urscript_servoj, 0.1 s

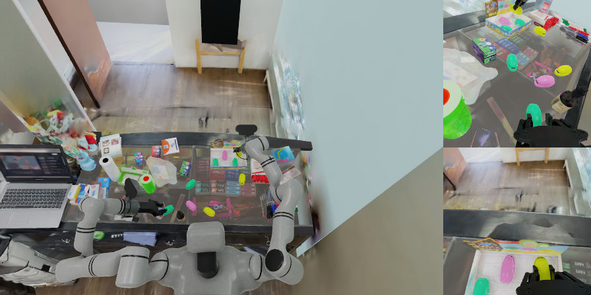R joints 78 86 -105 -42 -121 -73 201, 594 -134 68, 49 16 -86, 14 -99 -10, 22. L joints -3 -74 69 108 80 93 -148, 278 226 51, 27 -60 -75, -78 -59 19, 30. Camera -145 -20 1156, 57 -2 -82, 1 -100 3
servoj([1.3558, 1.5064, -1.8337, -0.7321, -2.1098, -1.2775, 3.5166]) # right
rq_move(166) # right
servoj([-0.0489, -1.3000, 1.1986, 1.8837, 1.3924, 1.6314, -2.5899]) # left
rq_move(130) # left

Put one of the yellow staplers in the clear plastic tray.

servoj([1.3781, 1.5324, -1.8458, -0.6792, -2.1346, -1.2508, 3.5514]) # right
rq_move(208) # right
rq_move(133) # left
